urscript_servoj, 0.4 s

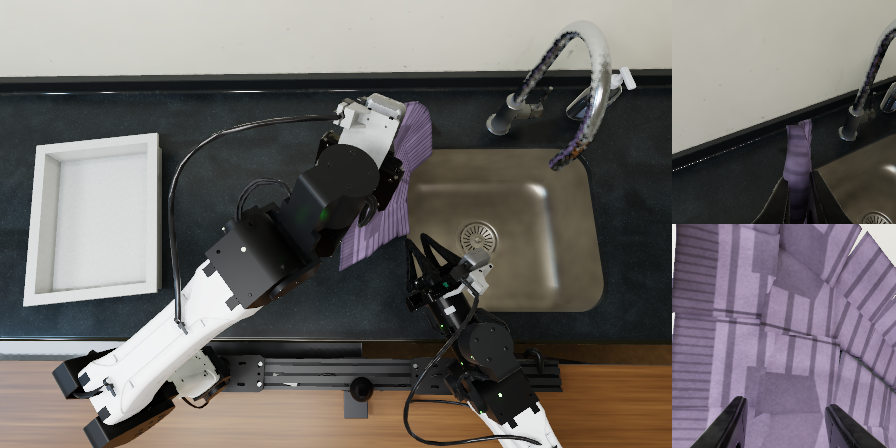R joints 31 14 13 1 4 28, 224 -135 255, 89 46 0, 40 -79 -46, 34. L joints -51 90 104 -37 -21 -6, 337 -66 426, 81 -44 -38, -49 -87 -4, 11. Camera 93 -20 915, 24 3 -97, 1 -100 -3
servoj([0.5404, 0.2395, 0.2286, 0.0177, 0.0649, 0.4814]) # right
rq_move(168) # right
servoj([-0.8988, 1.5735, 1.8110, -0.6485, -0.3679, -0.1016]) # left
rq_move(226) # left

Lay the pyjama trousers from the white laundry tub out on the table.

servoj([0.7458, 0.2151, 0.1839, 0.0788, 0.1037, 0.6168]) # right
rq_move(169) # right
servoj([-0.8764, 1.5331, 1.8351, -0.6591, -0.3773, -0.1114]) # left
rq_move(255) # left
